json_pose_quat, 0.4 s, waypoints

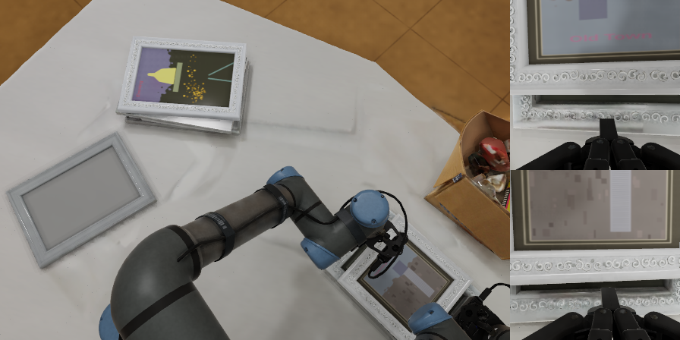R 220 -513 84, 19 9 -98, 87 -48 12, 1. L 365 -250 80, 2 -21 -98, -86 49 -13, 1. Camera 125 -14 1148, 30 9 -95, 28 -96 0
{"right": {"position": [0.220, -0.513, 0.084], "rotation": [0.010, 0.855, 0.508, 0.105], "gripper": 0.001}, "left": {"position": [0.365, -0.250, 0.080], "rotation": [0.044, 0.493, -0.863, 0.099], "gripper": 0.001}}

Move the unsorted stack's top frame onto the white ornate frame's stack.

{"right": {"position": [0.253, -0.430, 0.159], "rotation": [-0.013, 0.857, 0.506, 0.091], "gripper": 0.000}, "left": {"position": [0.413, -0.143, 0.159], "rotation": [0.062, 0.500, -0.861, 0.071], "gripper": 0.000}}
